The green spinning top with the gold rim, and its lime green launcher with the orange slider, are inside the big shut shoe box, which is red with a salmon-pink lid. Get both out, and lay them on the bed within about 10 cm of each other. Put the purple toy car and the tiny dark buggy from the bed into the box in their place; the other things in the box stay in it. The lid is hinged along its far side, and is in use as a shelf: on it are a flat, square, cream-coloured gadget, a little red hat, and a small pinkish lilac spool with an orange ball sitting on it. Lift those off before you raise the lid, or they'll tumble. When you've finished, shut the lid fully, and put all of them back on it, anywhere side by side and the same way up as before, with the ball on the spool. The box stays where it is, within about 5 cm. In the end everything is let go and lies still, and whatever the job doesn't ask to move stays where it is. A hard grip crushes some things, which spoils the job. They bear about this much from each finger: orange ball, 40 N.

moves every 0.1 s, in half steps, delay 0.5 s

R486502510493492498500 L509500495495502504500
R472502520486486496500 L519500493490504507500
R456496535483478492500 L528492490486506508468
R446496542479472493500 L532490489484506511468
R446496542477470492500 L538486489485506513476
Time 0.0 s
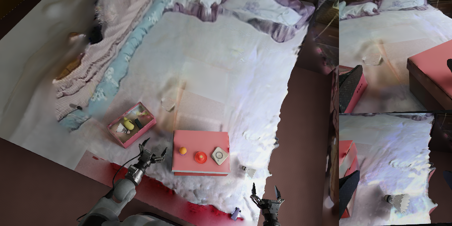C564 R614765288512528595599497488101e558739140 L487764338547527584587500451100e395737202

R446496542478472490500 L542486488482508511493
R444496543479472491500 L544484487482508511500e499528577
R442496544477470492500 L540484489482506511500e429482668
R448496544477470492500e617460569 L544486486483510513500
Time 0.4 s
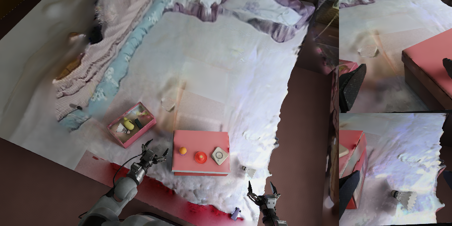C564 R607767293500541591600494503101e569737142 L490766335547541578586502448075e395739207

R448498544477472492500e616452577 L541492484483512519500e436428735
R451504541476472490500 L544490486484512517500e481436705
R449502541477472492500 L543488490483512515500
R452502543477474492500 L541488490483510515500
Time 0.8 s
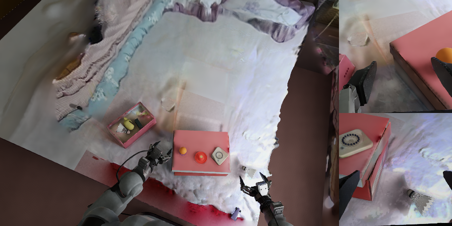C564 R595768301485557581596490525101e589733152 L498766332545556569584500446069e393741226

R462506536478474488500 L538488495485508515500e542458625
R479506522485482492500e559412583 L525490501494506508500e525462582
R485504521486486494500e541422578 L516492506496504507500
R481504522486486494500 L515500494490504509500
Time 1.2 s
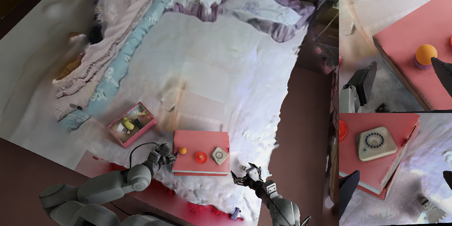C564 R583767310472570566589493546101e611722169 L505767328542572555580500440069e385730264

R484500523488486493500 L520494498493504506500e526480549
R485500519490488494500 L515496500495502505500e518474543
R495500512495494495500 L508498500
R496500509495496497500 L508498500496502501500
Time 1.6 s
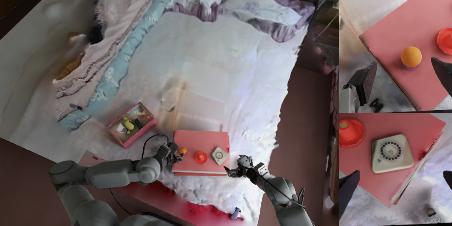C564 R575769315467579552581496559101e626703188 L510766326537580547577501436069e392724284

R492502509495494497500 L507500496494502502500e506470529
R491500511495494497500 L509498502497502503500e508462537
R491502511493494498500 L506498500497502505500
R493502510493494498500 L506500500497500503500
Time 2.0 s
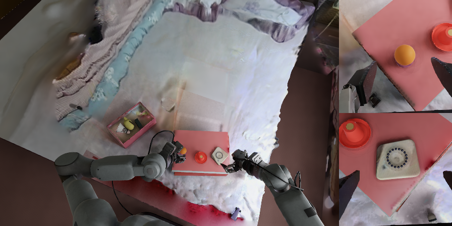C564 R572768319466583544576497565101e630693201 L513765325535583543576501435069e396720291

R493500510496496499500 L510500497497502503500e510470528
R497500505 L504500499e505468524
L499498504
hold
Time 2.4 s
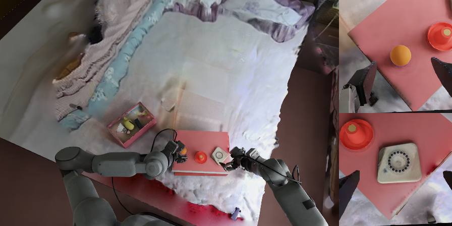C564 R569769320465585538573499569101e630689206 L515765324534585539575500434069e397716296

hold
hold
hold
R493524506499494498500 L500524508
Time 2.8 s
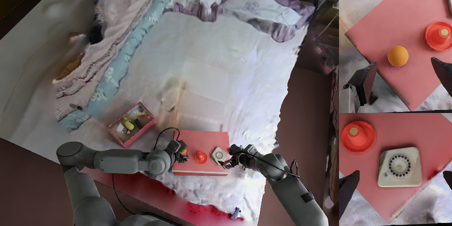C564 R568769321465586536571499570101e630687211 L516765324533586538575500433069e399713299

R489548512499490498500 L499550517
R488556510498490501500 L498566515
R495548505498494501500e495496526 L501562510e501484510
R497536505500496500500e496490524 L505550505e505476519
R499526504 L499536511
R497522505 L500530506
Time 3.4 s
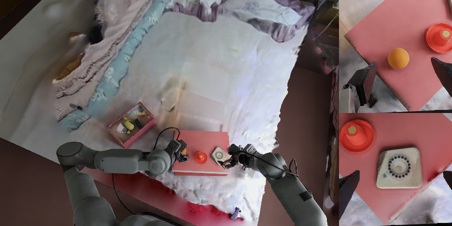C564 R567773323464586535568499573101e629688213 L517769326534586538574500433069e399713299

R497518503 L503524503
R496516501e498490513 L504522499e506480515
R499514502e498486515 L504518501e507474519
R501508502 L499512504
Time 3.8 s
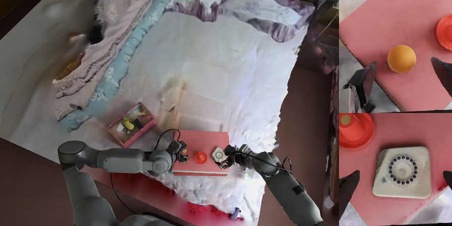C564 R566781324462587533566500575101e628688218 L517779328533586538575500434069e399712300

R501508502 L499512504
R497508503 L503512503
R498508501 L502508499e506482513
R498508501e499486513 L501508498e506478515
